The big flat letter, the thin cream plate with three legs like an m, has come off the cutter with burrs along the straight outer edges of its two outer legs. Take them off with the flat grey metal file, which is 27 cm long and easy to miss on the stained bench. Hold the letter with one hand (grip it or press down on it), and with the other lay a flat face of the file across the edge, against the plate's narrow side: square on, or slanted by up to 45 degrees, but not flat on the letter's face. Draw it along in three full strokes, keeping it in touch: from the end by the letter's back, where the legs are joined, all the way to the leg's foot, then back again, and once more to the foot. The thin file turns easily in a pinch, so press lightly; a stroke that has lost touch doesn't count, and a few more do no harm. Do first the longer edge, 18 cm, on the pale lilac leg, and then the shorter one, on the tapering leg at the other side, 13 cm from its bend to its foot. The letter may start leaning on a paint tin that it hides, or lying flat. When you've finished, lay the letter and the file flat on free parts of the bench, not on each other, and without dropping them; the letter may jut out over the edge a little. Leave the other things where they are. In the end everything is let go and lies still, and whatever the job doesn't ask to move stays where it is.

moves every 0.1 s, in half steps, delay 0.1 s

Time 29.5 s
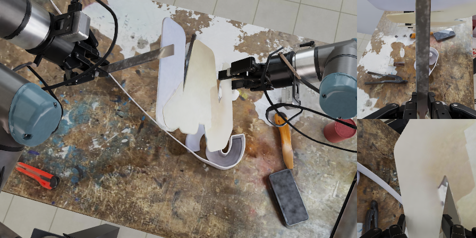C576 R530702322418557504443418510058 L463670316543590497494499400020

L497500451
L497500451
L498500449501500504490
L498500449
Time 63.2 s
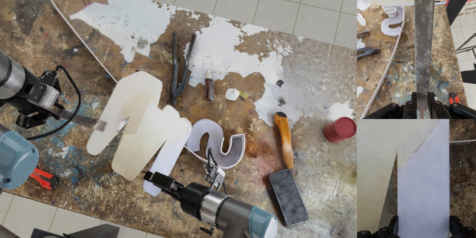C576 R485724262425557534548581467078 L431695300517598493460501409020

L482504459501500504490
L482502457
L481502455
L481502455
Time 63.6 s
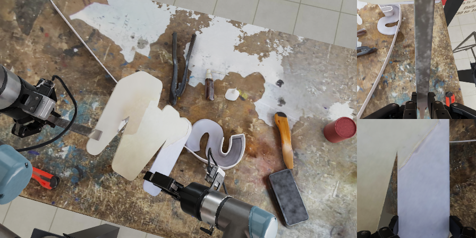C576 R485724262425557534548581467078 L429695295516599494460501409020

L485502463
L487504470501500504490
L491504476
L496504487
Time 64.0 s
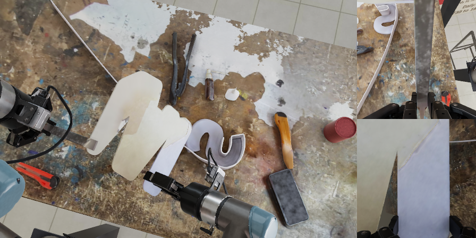C576 R485724262425557534548581467078 L427695290515599494460501409020

L499502496
L506502513501500504490
L511502524
L516502535
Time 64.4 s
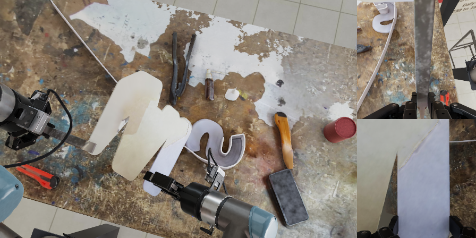C576 R485724262425557534548581467078 L427695290513599495460500409020

L520502540
L521502544501500504490
L521500546
L517500539
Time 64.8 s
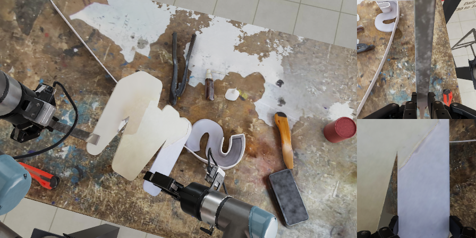C576 R485724262425557534548581467078 L429695294512599495460500408020

L519500538
L519502538501500504490
L520502542
L521502544
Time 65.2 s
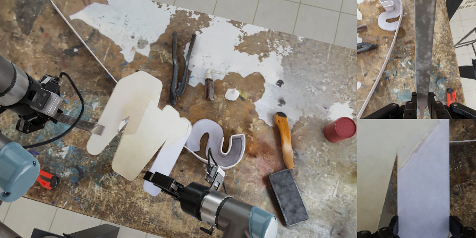C576 R485724262425557534548581467078 L431695299511599495460500408020

L521502546503500503490
L523500545
L519500538
L519500538
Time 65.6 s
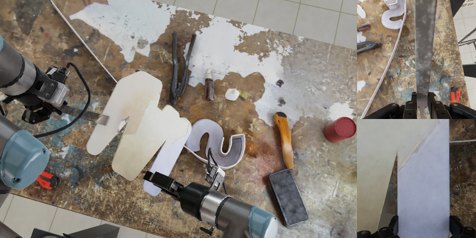C576 R485724262425557534548581467078 L433695304509599496460500408020

L520502540501500502490
L520502542
L521502544501502504490
L521502546
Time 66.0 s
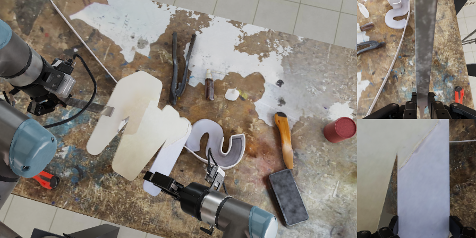C576 R485724262425557534548581467078 L436695309509600497460500408020

L521502546
L517502539
L517502539501500504490
L517500539
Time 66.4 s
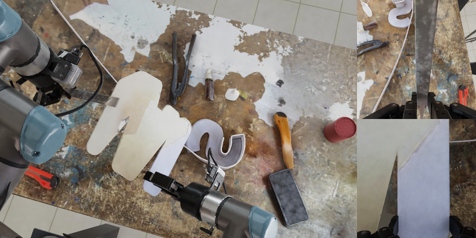C576 R485724262425557534548581467078 L438695313507600497459500409020

L518500543
L521502544
L521502546501500504490
L521502546
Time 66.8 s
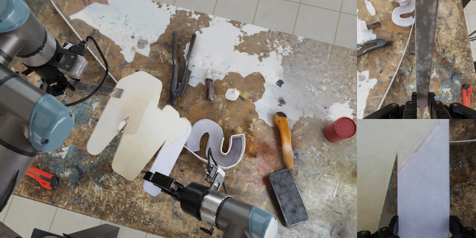C576 R485724262425557534548581467078 L440694318506600498459500409020

L517502539
L515502531
L511502524501500504490
L506502513
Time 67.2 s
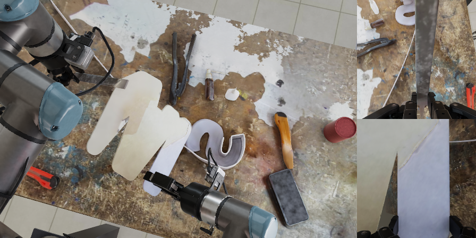C576 R485724262425557534548581467078 L442694323505600498459500409020

L501502502
L496502487
L491504476501500504490
L486504465
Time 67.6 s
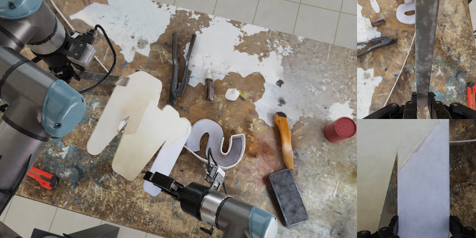C576 R485724262425557534548581467078 L442694324504600499459500409020

L484502459
L481502455
L481502454501500504490
L485502463
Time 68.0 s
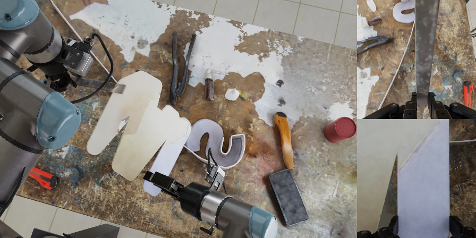C576 R485724262425557534548581467078 L440694319503600499459500409020

L485504463
L485504461
L482504459501500504490
L481504455
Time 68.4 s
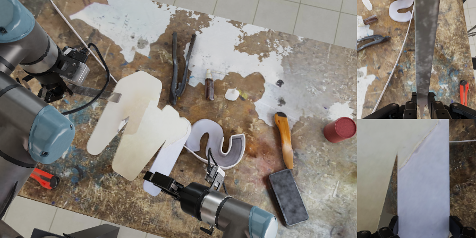C576 R485724262425557534548581467078 L438694315502600500459500409020

L481502455
L481502454501500504490
L485502463
L485502463
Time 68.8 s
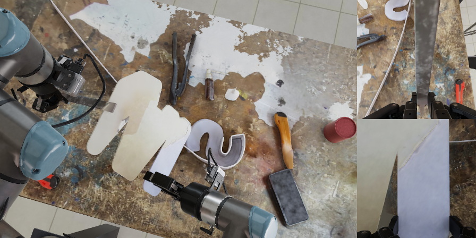C576 R485724262425557534548581467078 L436694309500600500459500409020

L485504461
L482504459501500504490
L481504455
L481504455
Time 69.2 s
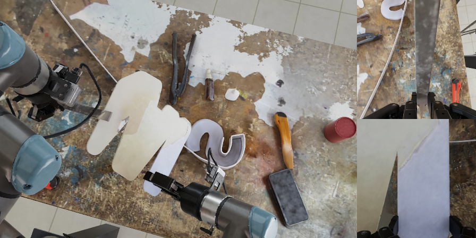C576 R485724262425557534548581467078 L433694304499600501459500409020

L481502454501500504490
L485502463
L485502463
L483502461
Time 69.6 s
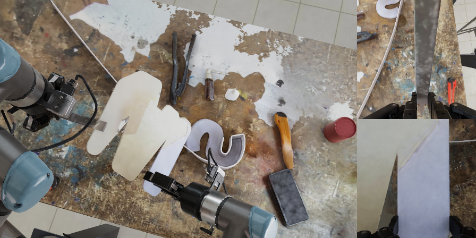C576 R485724262425557534548581467078 L431694300498600501460500409020

L482504459501500504490
L482504457
L481504455
L481504455501500504490
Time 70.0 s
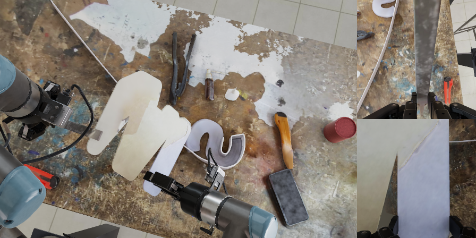C576 R485724262425557534548581467078 L429694295497600502460500409020

L485502463
L487502470
L491502476
L493502483501500504490
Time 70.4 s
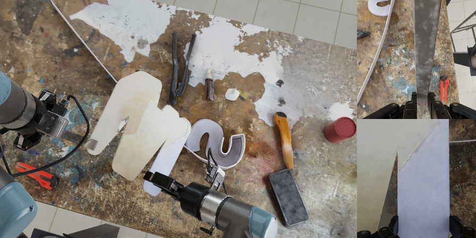C576 R485724262425557534548581467078 L427694290496600502460500409020

L494504487
L483484499
L471464508
L448428521
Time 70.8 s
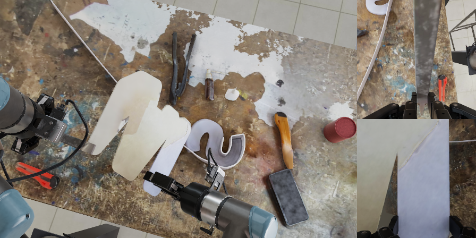C576 R485724262425557534548581467078 L426694289494600503460500409020

L428400531
L437414526
L454438519
L472464512
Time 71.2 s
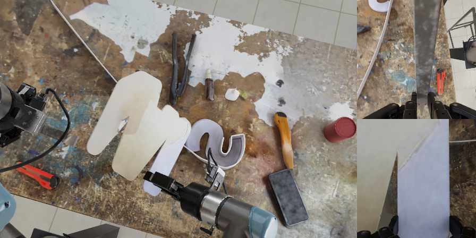C576 R485724262425557534548581467078 L418683292494600503460500409020

L487484506
L495494504
hold
L504506499
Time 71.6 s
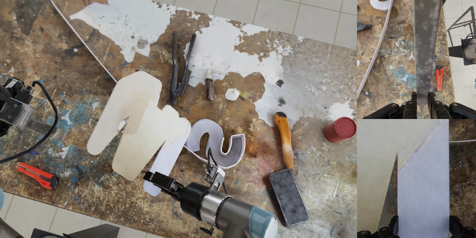C576 R485724262425557534548581467078 L416680293494600503460500409020

L506508498
L506508498
L506506498
L504504499
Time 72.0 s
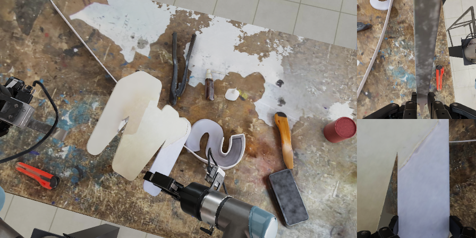C576 R485724262425557534548581467078 L416681293494600502460500408020

hold
hold
hold
hold
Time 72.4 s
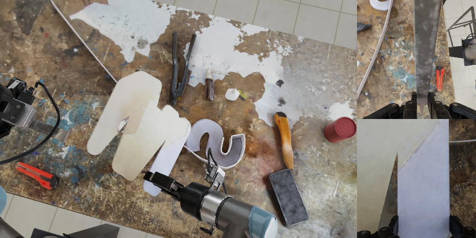C576 R485724262425557534548581467078 L417681293494600503460500409020

hold
R499508496498500499490
R494534487490498493490
R489572474481496483490
R483618455469492471490
R482660437459490460490
R483692419454490447490
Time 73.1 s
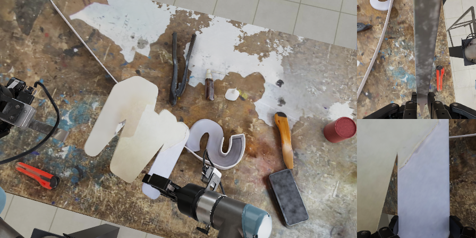C576 R483732260428564528553576462078 L416681293494600503460500409020

R492714407453490436490
R506722396455490428490
R519718393461492420490
R533704395470494417490
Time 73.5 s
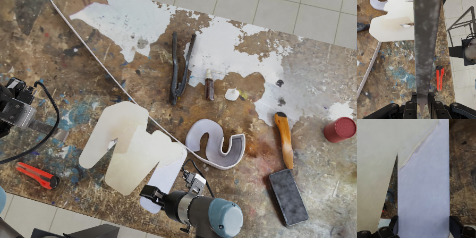C576 R482756249446583510571552452078 L416681293494600503460500409020

R543682403478494417490
R550654413488496420490
R550624428494496429490
R546594443500498442490
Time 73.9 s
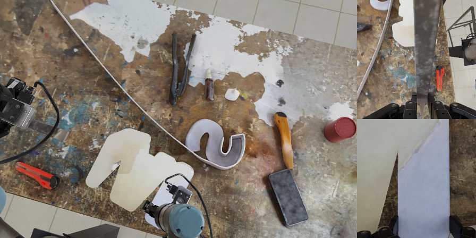C576 R486779237477597499585519450078 L416681293494600503460500409020

R535566461502498456490
R524540476503498472490
R515522487501498483490
R509512493502500491490
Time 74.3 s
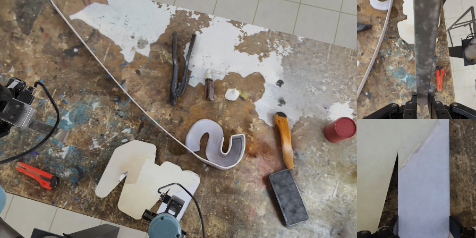C576 R491788232497600499587502451078 L416681293494600502460500409020

R503506497
R501504498
hold
hold
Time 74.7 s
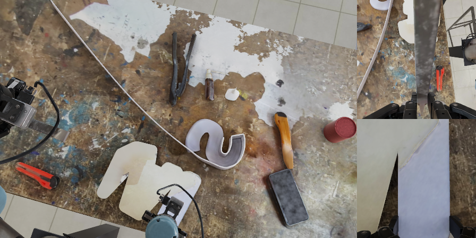C576 R491790231500600500587500451078 L416681293494600502460500409020

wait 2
L502506506
L505526524503500503490
L507560548505500509490
L510602578508500514490
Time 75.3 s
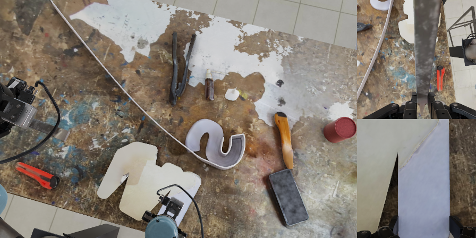C576 R492790231500600500587500451078 L417682294494600503460500409020

L509644606510502520490
L506686623511502526490
L496724632513502530490
L493682602511502524490
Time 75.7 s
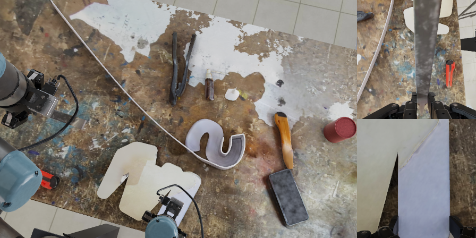C576 R491790231500600500587500451078 L418698305486599507459501409020

L480704597512500528490
L465722589515500529490
L446750582516502535490
L452702559512502528490
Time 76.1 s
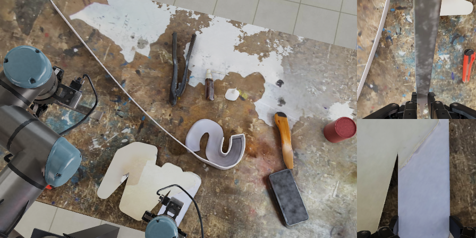C576 R491790231500600500587500451078 L417723318475596512458501409020

L436710545513502530490
L420710527513502532490
L403718511516502535490
L388716494516502535490
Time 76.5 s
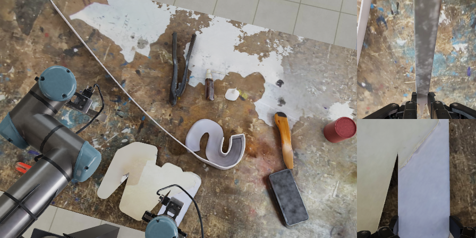C576 R491790231500600500587500451078 L408753325462590519457501409020

L381696478516502535490
L382668465513502532490
L390636458512502528490
L408604460509502524490
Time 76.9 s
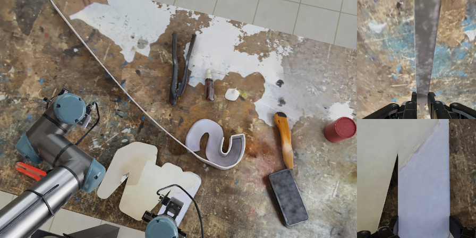C576 R491790231500600500587500451078 L396774323451584524457501410020

L428572466507502519490
L452544476505502511490
L471524485502502508490
L485512492
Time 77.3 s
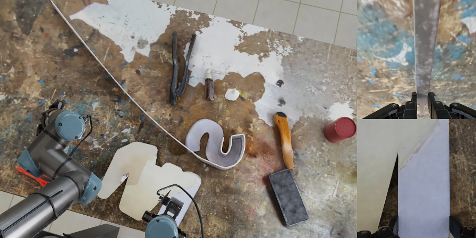C576 R491790231500600500587500451078 L387784319445579527456500410020

L493506496
L496504499
hold
hold
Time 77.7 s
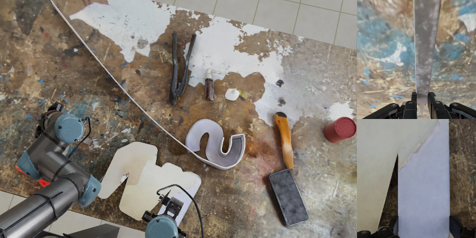C576 R491790231500600500587500451078 L386785318444578528455500411020

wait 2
R500508500 L500508500
R500516500 L500516500
R500524500 L500524500
R501532498 L500528500
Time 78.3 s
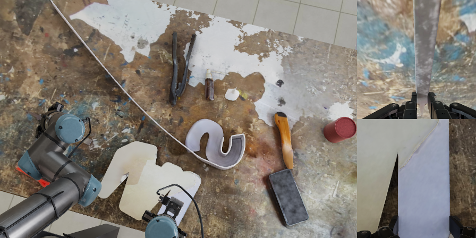C576 R491790231500600500587500451078 L386786318444578528455499411020

R501530498 L500528500
R501528498 L500524500
R501522498 L500520500
R501518498 L500516500
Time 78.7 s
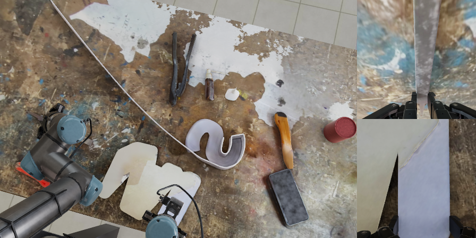C576 R491793231500600500587500451078 L386789318443578528455499411020

R501514498 L500512500
R501512498 L500510500
R501510498 L500506500
R501508498
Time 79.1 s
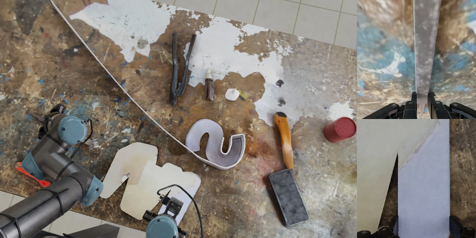C576 R491795231500600500587500451078 L386791318443578528455499411020

R501506498498500501514 L500502500500498500525
R501504498498500501510 L500500500500498500525
R499504498498500501510 L500500500500498500525
R499502498500498500510 L500500500499500498525
